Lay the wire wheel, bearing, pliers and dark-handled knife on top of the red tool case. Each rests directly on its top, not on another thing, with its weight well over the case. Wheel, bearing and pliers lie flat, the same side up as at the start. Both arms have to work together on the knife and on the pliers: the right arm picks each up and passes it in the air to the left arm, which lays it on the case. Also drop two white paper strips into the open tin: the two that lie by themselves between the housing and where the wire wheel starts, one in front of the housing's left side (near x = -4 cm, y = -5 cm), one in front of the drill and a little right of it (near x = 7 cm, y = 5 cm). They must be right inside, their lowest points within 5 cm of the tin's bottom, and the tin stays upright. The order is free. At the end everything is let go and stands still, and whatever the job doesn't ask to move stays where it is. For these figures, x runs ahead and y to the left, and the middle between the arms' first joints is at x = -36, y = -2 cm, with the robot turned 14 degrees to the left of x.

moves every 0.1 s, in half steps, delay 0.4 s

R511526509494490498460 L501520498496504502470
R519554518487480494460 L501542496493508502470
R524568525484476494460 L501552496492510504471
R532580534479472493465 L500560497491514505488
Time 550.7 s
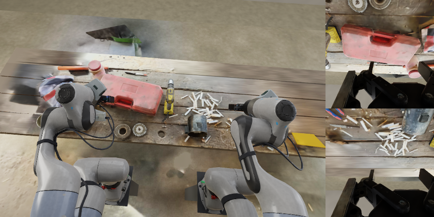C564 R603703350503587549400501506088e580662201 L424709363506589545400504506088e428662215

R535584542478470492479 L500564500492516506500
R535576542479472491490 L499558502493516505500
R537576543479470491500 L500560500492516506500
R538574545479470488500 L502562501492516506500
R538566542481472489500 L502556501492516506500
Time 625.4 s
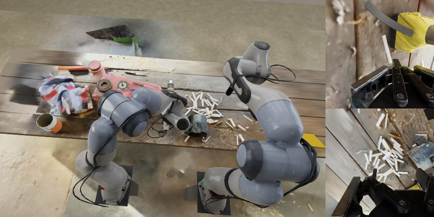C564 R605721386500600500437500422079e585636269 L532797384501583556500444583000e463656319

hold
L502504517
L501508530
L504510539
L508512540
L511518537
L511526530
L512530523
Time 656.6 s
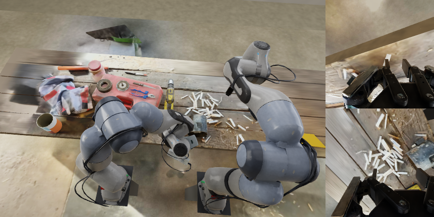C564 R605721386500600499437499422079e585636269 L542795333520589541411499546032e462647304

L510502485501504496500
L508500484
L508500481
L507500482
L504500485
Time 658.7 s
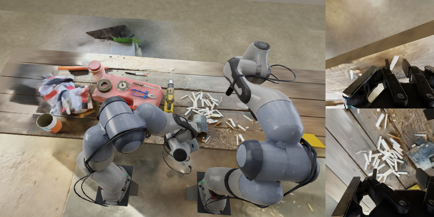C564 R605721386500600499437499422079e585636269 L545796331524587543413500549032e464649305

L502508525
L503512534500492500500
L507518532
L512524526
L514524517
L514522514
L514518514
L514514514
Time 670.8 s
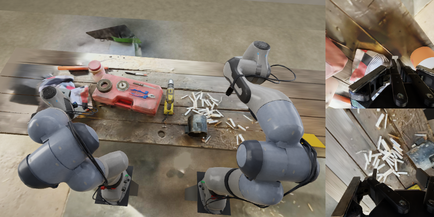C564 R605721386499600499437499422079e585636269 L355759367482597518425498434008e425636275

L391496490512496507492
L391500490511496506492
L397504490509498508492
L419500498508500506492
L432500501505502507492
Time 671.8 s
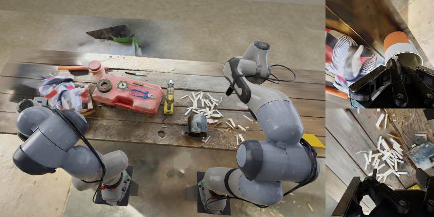C564 R605721386499600499437499422079e585636269 L324764359475594523431500428008e415638287

L462490499506502505492
L463490498505502504492
L463490495505504504492
L464490493503502505492
L470488496505502504492
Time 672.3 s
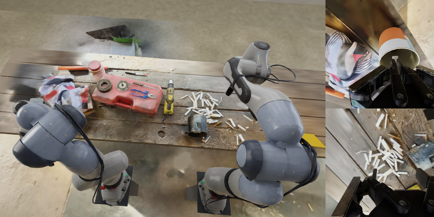C564 R605721386499600499437499422079e585636269 L319766359475594524431500428008e413639292

L477486496505502504492
L481484497505502504492
L484484497505502504492
L486484498505502504492
L486484498505502504492
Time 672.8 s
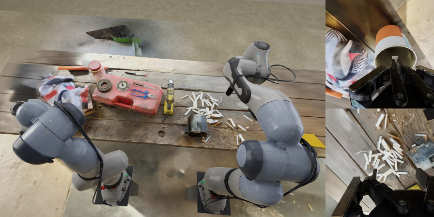C564 R605721386499600499437499422079e585636269 L316766358474594524431499428008e412640294

L487486500505502504492
L493488499
L499492502
L503494503
L505496504
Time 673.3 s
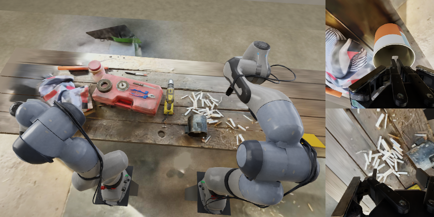C564 R605721386499600499437499422079e585636269 L314765358474593525431500428008e411640294

L506496502
L506496499
L504496498
L503496497
L504498498
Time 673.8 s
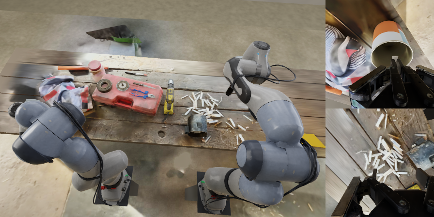C564 R605721386499600499437499422079e585636269 L313765358473593526430499428008e411640294

L504500498
L505502497
L505502497
L505502497
L504502498
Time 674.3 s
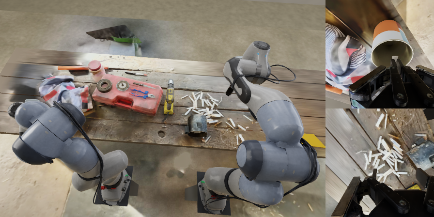C564 R605721386499600499437499422079e585636269 L313764359473593526431500428008e411640294

hold
hold
hold
hold
L499500502500500500540
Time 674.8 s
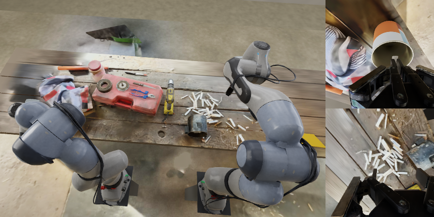C564 R605721386499600499437499422079e585636269 L314765358473593526430500428008e412640293

L499500502500500500540
L499500502500500500540
L499500502500500500540
L499500502500500500540
L499500502500500500540
L497500500500500500527
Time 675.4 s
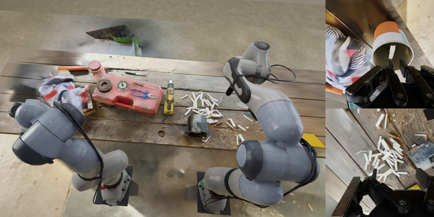C564 R605721386499600499437499422079e585636269 L314765358473593526430500428041e412640293

L497500500500500500513
L497500500
L497500500
L497500500
L497500500
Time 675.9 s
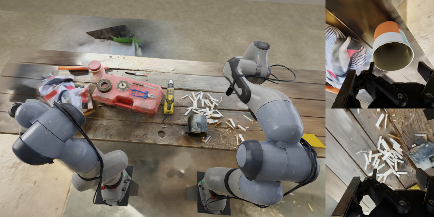C564 R605721386499600499437499422079e585636269 L314765358473593526430500428088e412640293

L499500502
L499500502
hold
L500472500489500488500
L501444498478500476500
L498416496467498468500
L492396494463496467500
L491396492462496468500
L489406491459494468500
L485444490467494480500
L476482491472492493500
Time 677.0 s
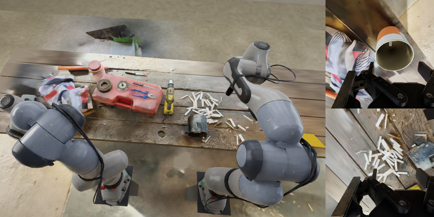C564 R605721386499600499437499422079e585636269 L316755359489598516428503430088e412640292

L472512490479492501500
L477526486482492503500
L479522485485492503500
L482514485486492504500
L485506490489494504500
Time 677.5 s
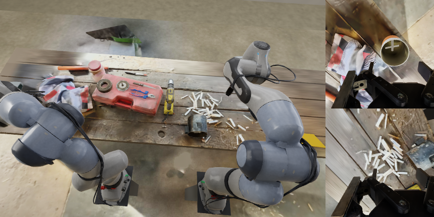C564 R605721386499600499437499422079e585636269 L317741359504600503428506431088e411640294

L491502495493496502500
L496500499
hold
hold
hold
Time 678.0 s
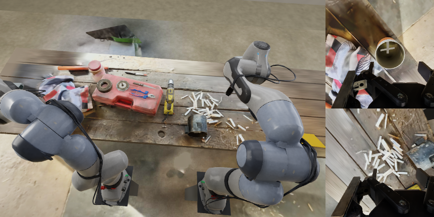C564 R605721386499600499437499422079e585636269 L315743358503600498430500429088e409642296

hold
hold
hold
hold
hold
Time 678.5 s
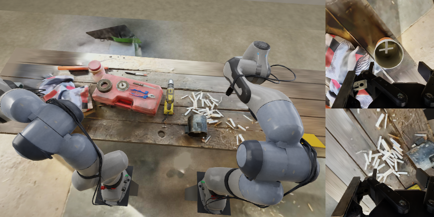C564 R605721386499600499437499422079e585636269 L314743358503600497430500428088e409642297

hold
hold
hold
hold
hold
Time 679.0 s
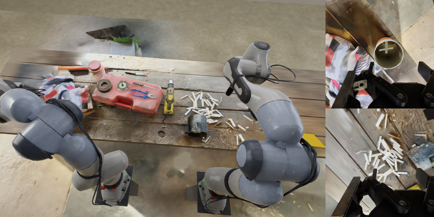C564 R605721386499600499437499422079e585636269 L314743358503600497430500428088e409642297

hold
hold
hold
hold
hold
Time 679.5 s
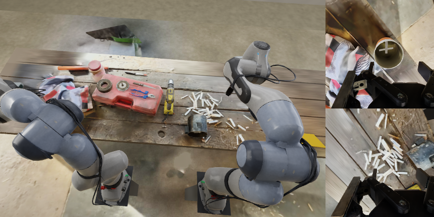C564 R605721386499600499437499422079e585636269 L314743358503600497430500428088e409642297

done
